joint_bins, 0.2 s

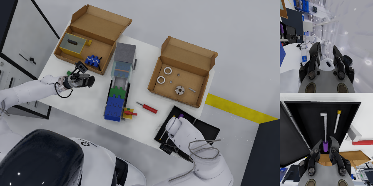R joints 23 -47 -71 -105 -118 -28 -15, 348 -324 55, 4 -1 -100, 19 98 0, 17. L joints 42 -30 0 -86 -106 -41 -62, 415 159 271, 37 -84 40, 13 48 87, 38. Camera 174 -186 1321, 24 9 -97, 36 -93 1

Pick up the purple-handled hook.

121 139 128 109 126 119 174 39 128 128 128 128 128 128 128 90
